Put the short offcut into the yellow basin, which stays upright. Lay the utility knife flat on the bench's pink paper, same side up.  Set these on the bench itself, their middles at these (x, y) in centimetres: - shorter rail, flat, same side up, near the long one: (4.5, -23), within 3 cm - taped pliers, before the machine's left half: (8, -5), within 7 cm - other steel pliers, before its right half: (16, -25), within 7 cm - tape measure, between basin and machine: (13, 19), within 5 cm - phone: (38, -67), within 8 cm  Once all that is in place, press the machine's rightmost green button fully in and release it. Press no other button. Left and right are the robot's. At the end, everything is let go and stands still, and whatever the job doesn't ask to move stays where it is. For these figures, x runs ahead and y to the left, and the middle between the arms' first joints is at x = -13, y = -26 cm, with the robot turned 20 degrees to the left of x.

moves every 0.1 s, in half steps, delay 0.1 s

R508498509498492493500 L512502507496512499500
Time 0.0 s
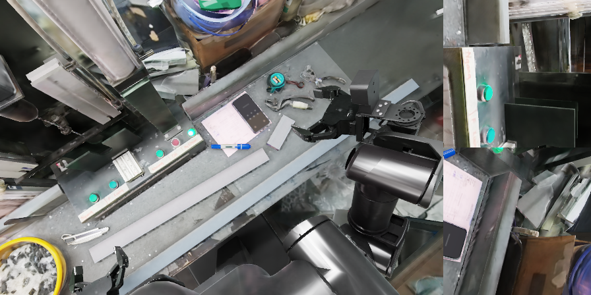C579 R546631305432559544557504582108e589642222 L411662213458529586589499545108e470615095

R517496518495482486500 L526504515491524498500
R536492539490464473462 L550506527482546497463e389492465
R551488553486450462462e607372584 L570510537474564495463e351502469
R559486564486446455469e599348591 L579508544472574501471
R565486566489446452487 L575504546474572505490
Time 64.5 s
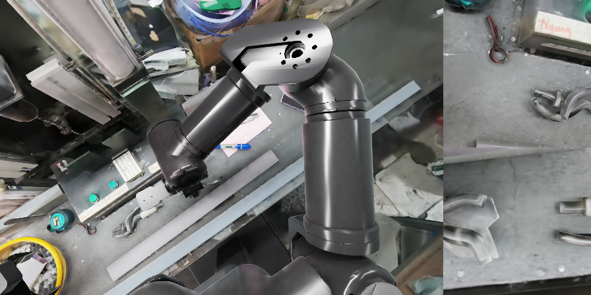C579 R472679259491600498451498587033e528573297 L383661201521595521571500429108e392596109

R502554494
R505542494
R502522497500500500520
R504510495500500500520
R501502498500500500517
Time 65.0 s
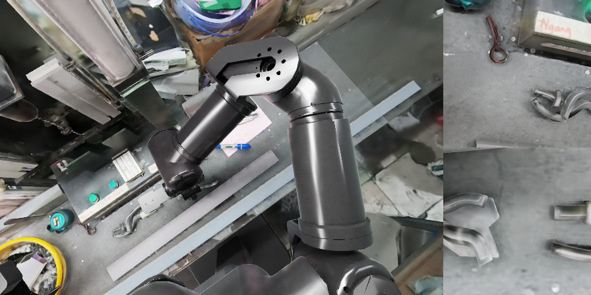C579 R471688257492600497450498587041e523580296 L383661201521595521571500429108e392596109

R502502497498500499506
R502502497
hold
hold
R501488498
R501474498
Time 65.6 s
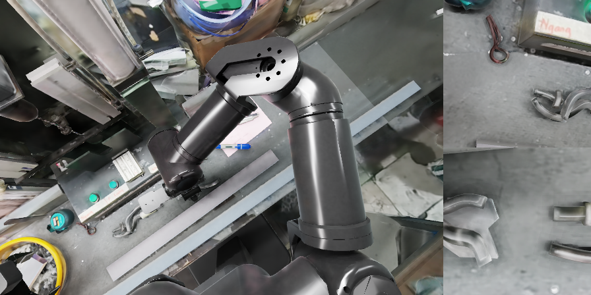C579 R471688257492600497450499587052e524580296 L383661201521595521571500429108e392596109

R499440504500504503500
R498416509499506504500
R497412530496520519493
R499418544492534531493
R509428562489548539494
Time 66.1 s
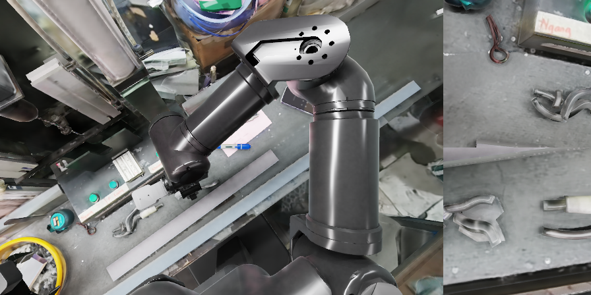C579 R472673260484599495459498591049e536573296 L383661201521595521571500429108e392596109

R510432570488554543500
R514438588493558547500
R517442598496558549500
R521456606499546539500
R526472609499536529500
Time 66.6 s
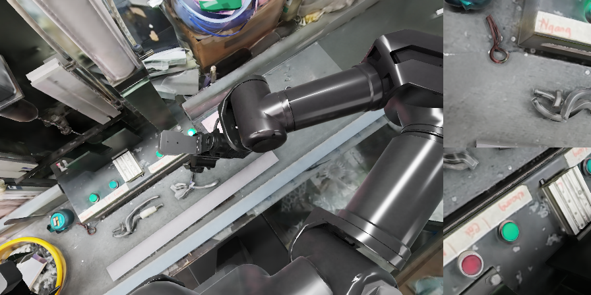C579 R474657281446584505506497600046e579578288 L383661201521595521571500429108e392596109

R520488594499520514500
R518502573498506503500
R509502539
R504498515
hold
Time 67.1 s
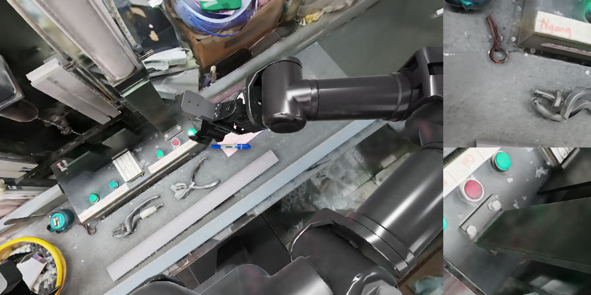C579 R478655299439579511517499598046e589582281 L383661201521595521571500429108e392596109

hold
R493508502500502500460
R488518503500502500460
R486526499500500500465
R486528499501498498485
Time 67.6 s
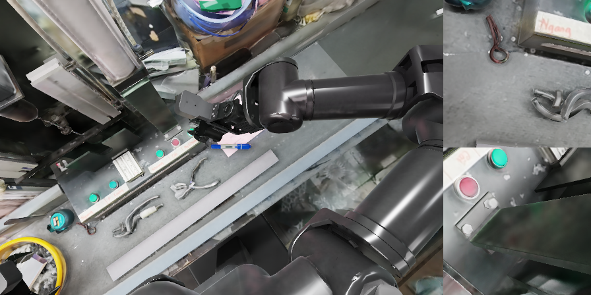C579 R476656299439578512518499598008e588582283 L383661201521595521571500429108e392596109

R488528499
R488526499
R493526500
R494524501
R498524499
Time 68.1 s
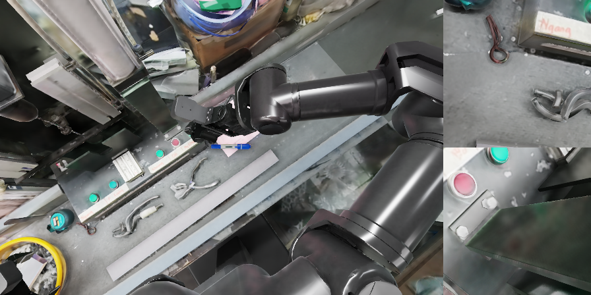C579 R473662299439579512517498598000e583582286 L383661201521595521571500429108e392596109

R500522497
R501520498
R501520498
R503516500
R505512496
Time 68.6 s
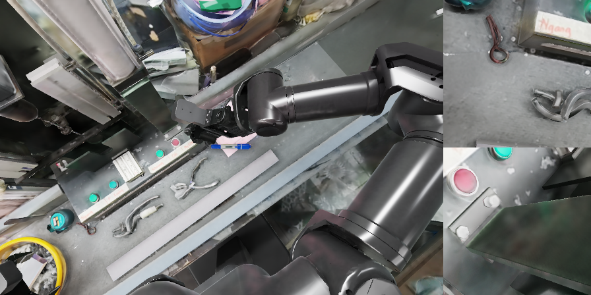C579 R472665300439578512517498598000e582583287 L383661201521595521571500429108e392596109

R507512498
R508512496
R508512496
R508512496
R508512496
R508512496
R508496496
R508480496
R532456491498502496540
R552436487498500496540
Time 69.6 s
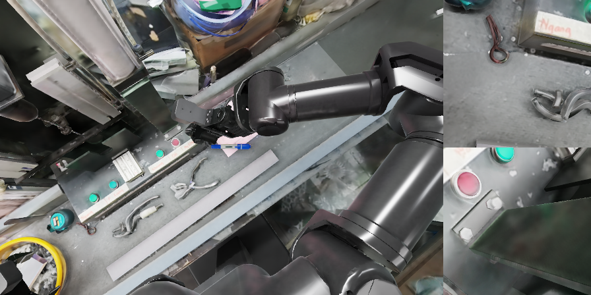C579 R475663299440579512517499598004e584583285 L383661201521595521571500429108e392596109

R587430477499500492540
R607432473500500490540
R615434469500502490540
R614434470502502491540
R583446479501500496540
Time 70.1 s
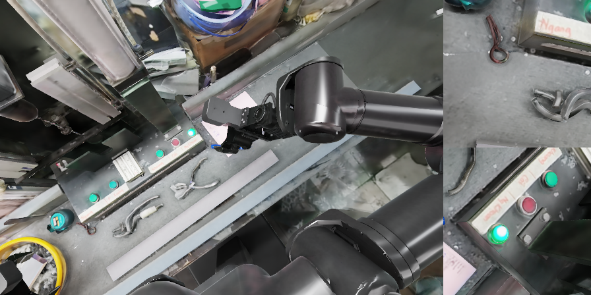C579 R500649291449586509517500599072e602586268 L383661201521595521571500429108e392596109

R556460492502502497528
R527480497503502500515
R507492498502500501505
R500498500
hold
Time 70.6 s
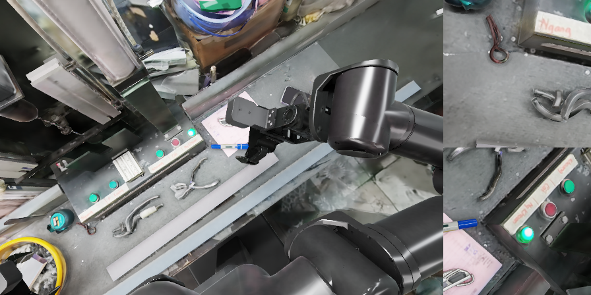C579 R510643288451587510518499598107e608591257 L383661201521595521571500429108e392596109

hold
hold
hold
hold
hold
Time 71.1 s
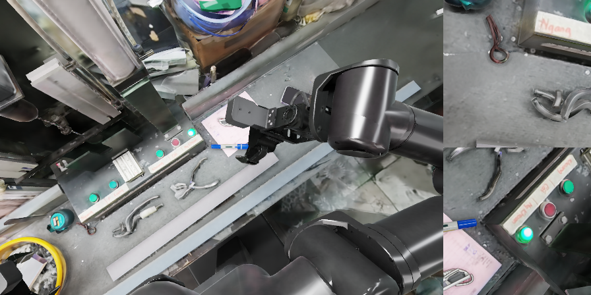C579 R510643289451587510517499598107e608591257 L383661201521595521571500429108e392596109

hold
hold
hold
hold
hold
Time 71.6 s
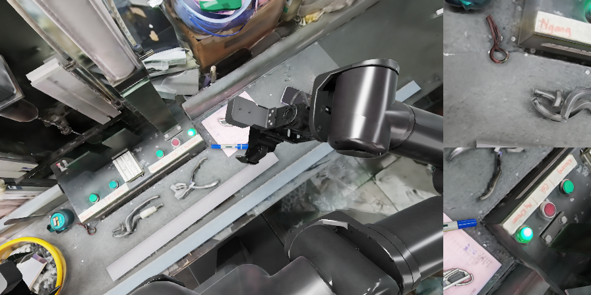C579 R510643289451587510517499598107e608591257 L383661201521595521571500429108e392596109

hold
hold
hold
hold
hold
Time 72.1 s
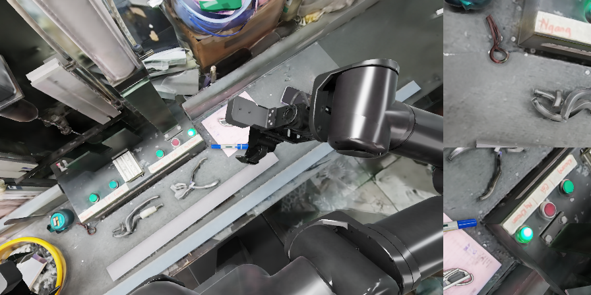C579 R510643289451587510517499598107e608591257 L383661201521595521571500429108e392596109

done
